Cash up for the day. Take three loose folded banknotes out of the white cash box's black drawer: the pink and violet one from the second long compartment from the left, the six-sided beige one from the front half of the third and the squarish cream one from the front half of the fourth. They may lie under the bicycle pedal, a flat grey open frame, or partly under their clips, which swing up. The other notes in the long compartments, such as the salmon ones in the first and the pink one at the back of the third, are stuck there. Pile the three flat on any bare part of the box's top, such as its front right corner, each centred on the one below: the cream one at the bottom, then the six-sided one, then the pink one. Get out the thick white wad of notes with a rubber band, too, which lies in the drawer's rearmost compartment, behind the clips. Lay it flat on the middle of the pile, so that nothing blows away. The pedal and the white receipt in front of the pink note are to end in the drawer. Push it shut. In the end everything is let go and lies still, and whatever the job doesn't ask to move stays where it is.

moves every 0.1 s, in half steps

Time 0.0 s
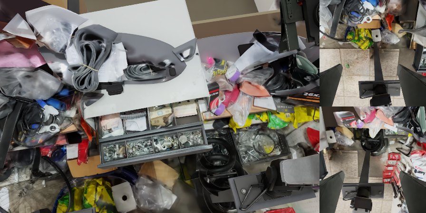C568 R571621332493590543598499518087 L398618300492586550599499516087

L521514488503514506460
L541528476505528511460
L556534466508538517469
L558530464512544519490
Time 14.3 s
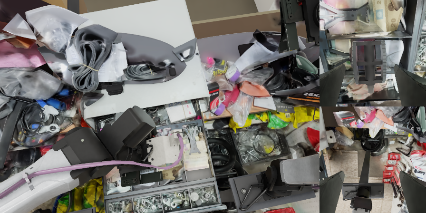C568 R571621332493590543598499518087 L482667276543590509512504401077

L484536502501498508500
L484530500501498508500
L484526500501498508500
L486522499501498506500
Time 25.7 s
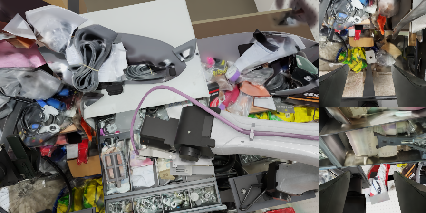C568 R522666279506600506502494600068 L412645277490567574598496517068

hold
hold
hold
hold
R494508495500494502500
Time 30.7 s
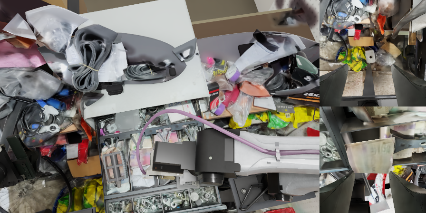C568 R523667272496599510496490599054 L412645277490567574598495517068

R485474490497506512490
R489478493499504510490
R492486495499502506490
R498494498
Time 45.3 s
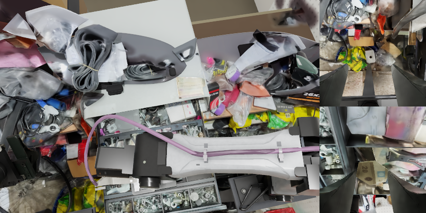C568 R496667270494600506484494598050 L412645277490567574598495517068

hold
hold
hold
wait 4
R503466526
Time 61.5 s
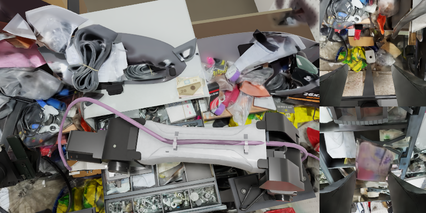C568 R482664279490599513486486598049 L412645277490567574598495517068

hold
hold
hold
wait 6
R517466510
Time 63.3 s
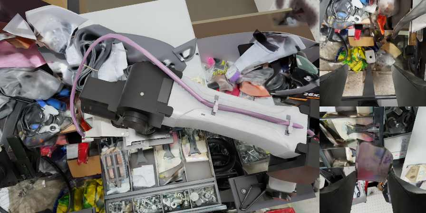C568 R496643293495599512488487598049 L412645277490567574598495517068

R538484562490488503490
R540484562491486505490
R542484561491484505490
R542486559491484507490
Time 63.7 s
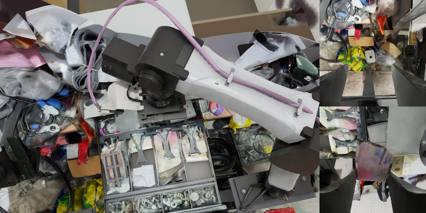C568 R503641305495599509487490599049 L412645277490567574598495517068

R542490561493484507490
R542494563493482507490
R539498554493484505490
R533512548490484501490
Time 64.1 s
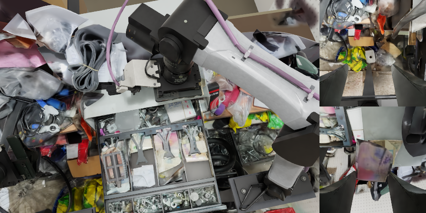C568 R511640316494600508484491598049 L412645277490567574598495517068

R524524537488486497490
R517530532488488497490
R510534523486490495490
R506542515486492495490
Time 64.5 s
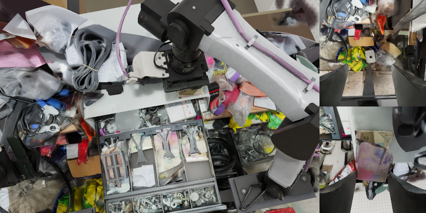C568 R515642322495600506481493598049 L412645277490567574598495517068

R503542508488492497490
R506542501488494497490
R502538502490494499490
R502534502492496501490
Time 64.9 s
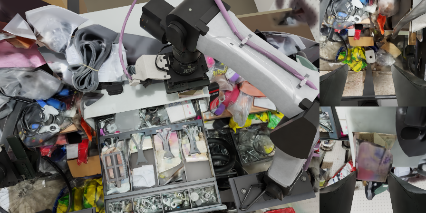C568 R516646323498600504480496598049 L412645277490567574598495517068

R504532502492496501490
R506532501492498501490
R504524498492498503490
R500516498494498503490
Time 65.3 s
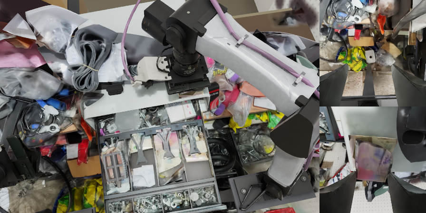C568 R517649323499600503480497598049 L412645277490567574598495517068

R498510496494496503490
R498510496494496503490
R498510496494496503490
R498510496496498504490
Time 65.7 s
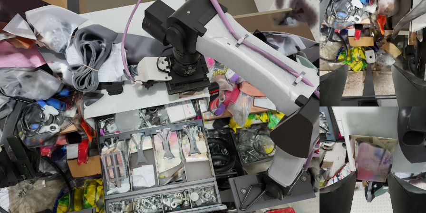C568 R517650323499600502479498598049 L412645277490567574598495517068

R498508496
R498504498
hold
hold
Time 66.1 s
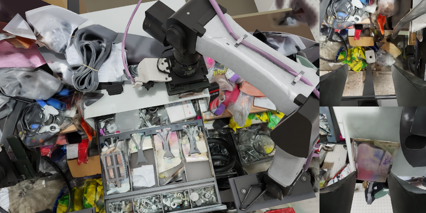C568 R516651323498600500479499598049 L412645277490567574598495517068

hold
hold
hold
R502498500500500500539
R502498500500500500539
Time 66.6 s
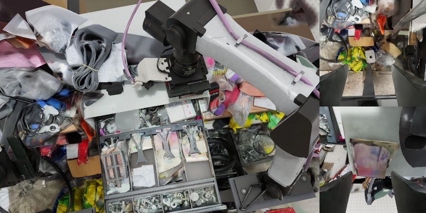C568 R516651323498600500479499598073 L412645277490567574598495517068

R502498500500500500526
hold
hold
hold
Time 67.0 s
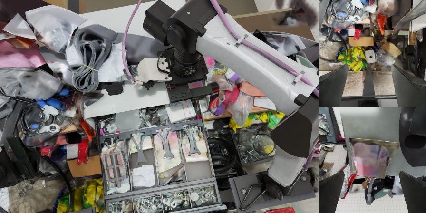C568 R516651323497600500479499598087 L412645277490567574598495517068

hold
R498476496500502502500
R499454492502506504500
R491452487509516513500
R488466481512526519500
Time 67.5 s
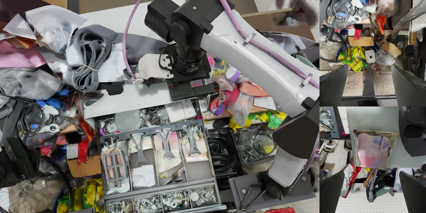C568 R517646322494600503482496598087 L412645277490567574598495517068

R491482469512536521500
R494496461510542521500
R491506455510546521500
R493508453508548521500
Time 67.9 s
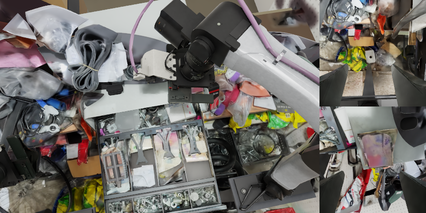C568 R516644318482598513499487599087 L412645277490567574598495517068

R497508455508550519500
R498508462510550519500
R498508464512552519500
R500508466512552519500
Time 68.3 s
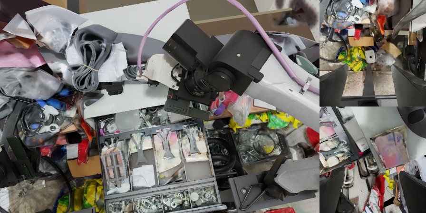C568 R515644310471593524524482595087 L412645277490567574598495517068

R501508468512552519500
R501508470512554519500
R501508472514554520500
R501508474514556520500
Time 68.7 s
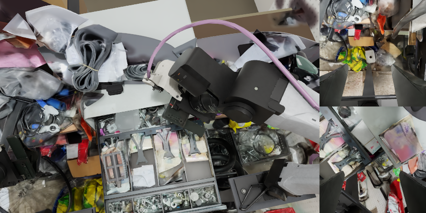C568 R514645304467587537546481587087 L412645277490567574598495517068

R502514480516556522500
R501520486516558522500
R503526490516558522500
R501528492518558524500
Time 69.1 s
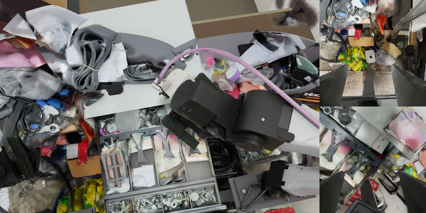C568 R514648299466580550566483573087 L412645277490567574598495517068

R501530494520558524500
R502528496520558524500
R500528504519560526500
R497528510521558528500
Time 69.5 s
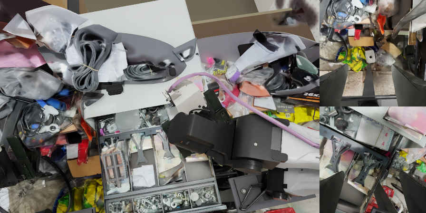C568 R513654296471573562583487554087 L412645277490567574598495517068

R494526521520550524500
R493524529516538516500
R493524531515528510500
R495524528512522503500
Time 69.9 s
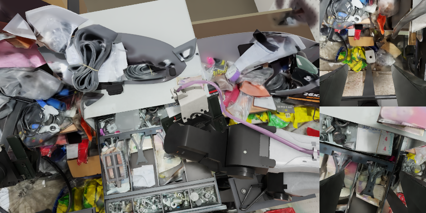C568 R511658298473566570591494540087 L412645277490567574598495517068

R499522526510518501500
R497520524510516499500
R499520524510514499500
R499520524508514499500
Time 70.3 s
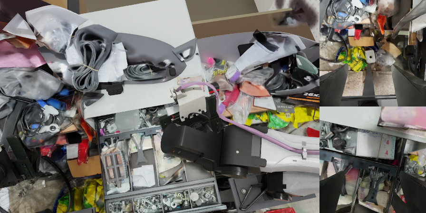C568 R509660300474564572593496537087 L412645277490567574598495517068

R502518522508514497500
R504514519508512497500
R505512515506510497500
R506508515506510497500
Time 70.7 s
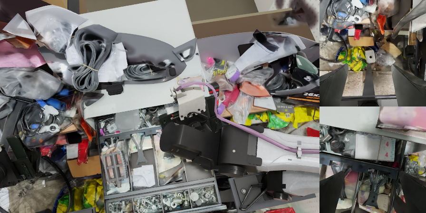C568 R509661301475564573594496535087 L412645277490567574598495517068

R505508513506510497500
R505508513506508497500
R505506513506508497500
R503506510506506497500
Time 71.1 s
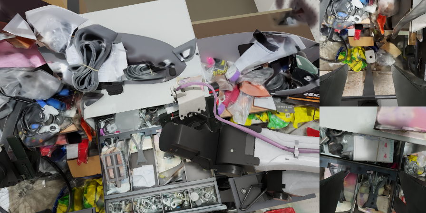C568 R510662302477563574594495533087 L412645277490567574598495517068

R503504506504506496500
R502502504
hold
hold
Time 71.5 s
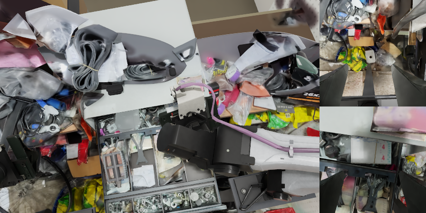C568 R510662303480562576595494530087 L412645277490567574598495517068

hold
hold
hold
R498498498
R498496498
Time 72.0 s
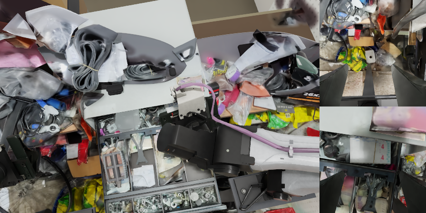C568 R510663303481562576595493530087 L412645277490567574598495517068

R498496500
R496496500
R496496500
R488504517
R483510530500500504500
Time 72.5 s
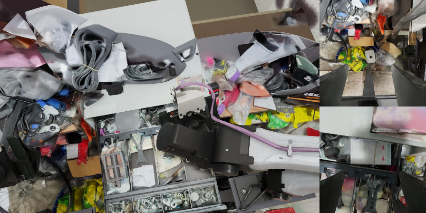C568 R510663303480562576595493530087 L412645277490567574598495517068

R485514531
R492522523498494498500
R494528515496492496500
R501536510495494491500
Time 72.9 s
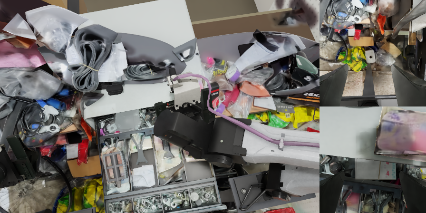C568 R506663310479559578596497528087 L412645277490567574598495517068

R506538503495494489500
R506536501495494491500
R506532503497494494500
R506534505497494494500
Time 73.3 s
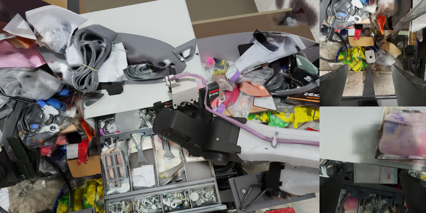C568 R506665311479560578596497529087 L412645277490567574598495517068

R506536503495494493500
R508536501495496493500
R508530497495496493500
R509524495497496494500
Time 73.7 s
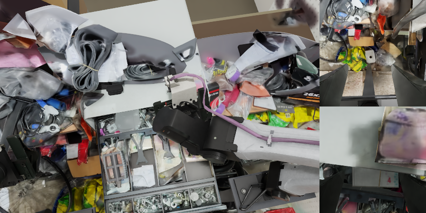C568 R506668312479560577596496529087 L412645277490567574598495517068

R507520495496496496500
R507520495496496496500
R507520495496496496500
R506516497496496496500
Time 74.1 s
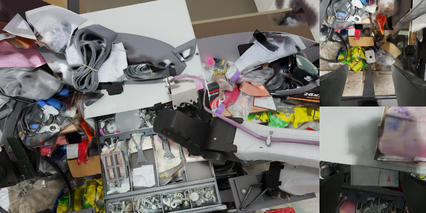C568 R506669311479561576595495529087 L412645277490567574598495517068

R502510498
R502504500
hold
hold
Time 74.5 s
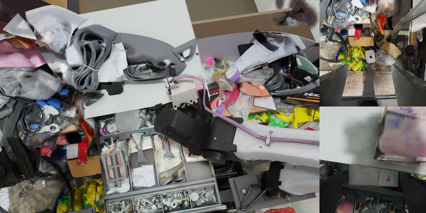C568 R507670311479562576595494531087 L412645277490567574598495517068

hold
hold
R500500500500500500473
R500500500500500500473
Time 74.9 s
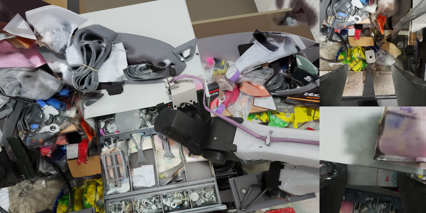C568 R507670311479562576595494531076 L412645277490567574598495517068

R498500500500500500484
R500500500500500500485
R500500500500500500485
hold
R497494506502500504490
R495490512501500506490
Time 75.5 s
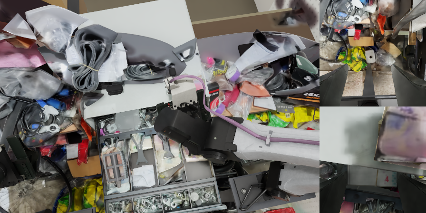C568 R506670312479562576595495531075 L412645277490567574598495517068

R495484512503500508490
R495478508503500508490
R496470504505500511490
R496460502506500515490
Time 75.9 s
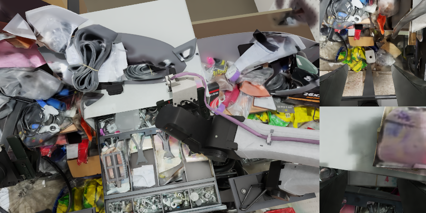C568 R506669313477560576595498531075 L412645277490567574598495517068

R496450502506500517490
R498448500508500519490
R498460500505500513490
R498474500503500508490
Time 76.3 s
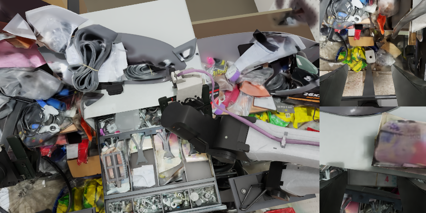C568 R505664313473557578595503531075 L412645277490567574598495517068

R498484500
R498484500
R498484500
R498484500
R498484500
R498488500
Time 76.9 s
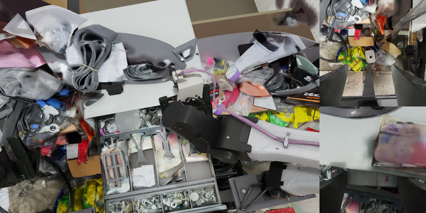C568 R505663313472556578595504531075 L412645277490567574598495517068

R498492502
R498494502
R498494502
R498494502
R496494502
R496494502
R496494502
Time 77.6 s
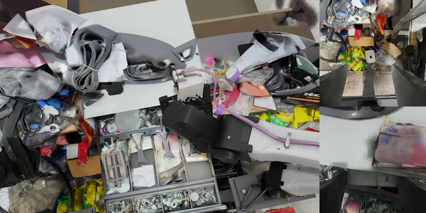C568 R505662313472556578595505531075 L412645277490567574598495517068

hold
hold
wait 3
R509504471500498498490
R518506442500496496490
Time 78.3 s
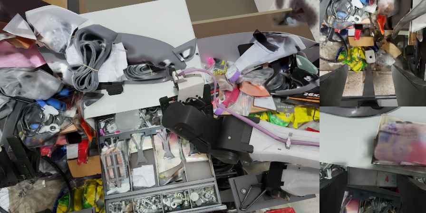C568 R506662311472557577595503532075 L412645277490567574598495517068

R515502449
R522506446502504500490
R531518437501506494490
R523514450
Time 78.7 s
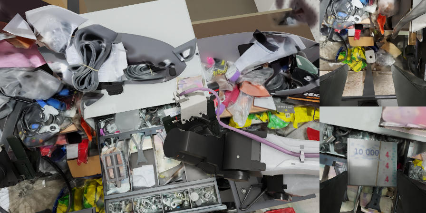C568 R509662299471559575593499536075 L412645277490567574598495517068

R520494460504508504490
R526482459504508502490
R524448466504504504490
R514416483505506511490
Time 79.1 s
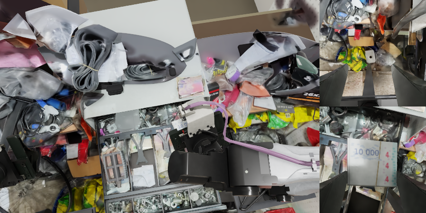C568 R514659292474562574593494537075 L412645277490567574598495517068

R511402509505506511490
R511404525503502506490
R511430551
R509456569503496494490
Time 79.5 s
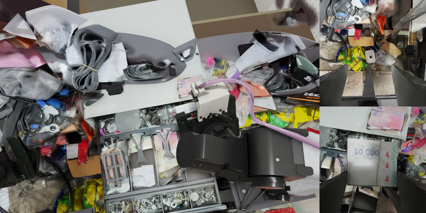C568 R515643298473559576594501533075 L412645277490567574598495517068

R505478565501492488490
R497494564499488486490
R491504567499488488490
R487512565497488488490
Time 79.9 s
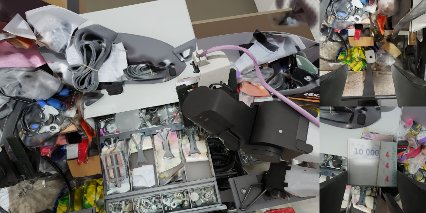C568 R516640311474558577595499532075 L412645277490567574598495517068

R490516541497488488490
R487522531497488492490
R487522529496490496490
R491530529497492494490
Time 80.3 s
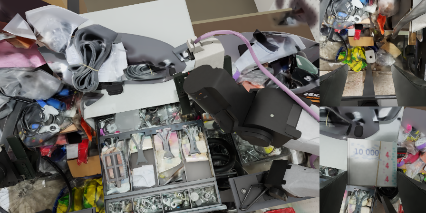C568 R515640317473558577594498535075 L412645277490567574598495517068

R494534521495494491490
R495542512495494491490
R498546504495496493490
R500548500495496493490
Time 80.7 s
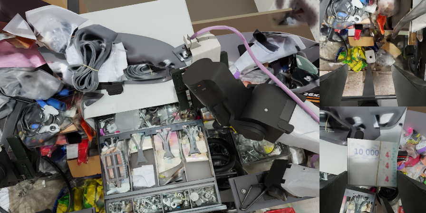C568 R514642320472558576593498536075 L412645277490567574598495517068

R504552498495498493490
R504548498495498493490
R504548498495498493490
R504538498497498494490
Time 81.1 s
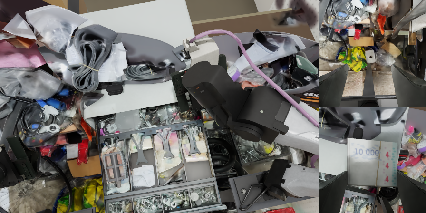C568 R514645320472559576593498536075 L412645277490567574598495517068

R504534496497498494490
R504530496497498494490
R504530498496500496490
R504530496496500496490
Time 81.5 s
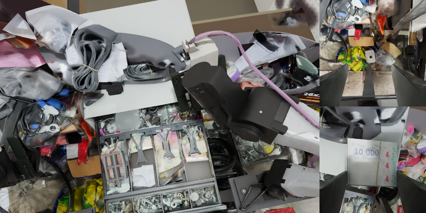C568 R514646320472559576593497537075 L412645277490567574598495517068

R504530496496500496490
R504522498
R500512500
R500508500
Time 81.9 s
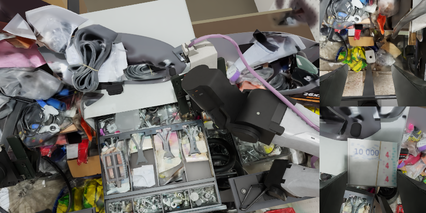C568 R514648320473560575593496537075 L412645277490567574598495517068

R500508500
R500508500
R500506500
R500506498
R500506498
R500506498
R500506498
R500504498
R500504498
R500504500
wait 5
R500504500498500500514
R500502498498500500512
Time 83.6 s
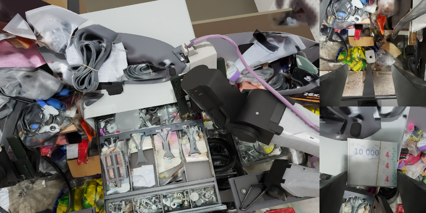C568 R514649320473561575593495537081 L412645277490567574598495517068

R500502498498500500510
R500486500
R500480502506500505500
R500480502506500505500
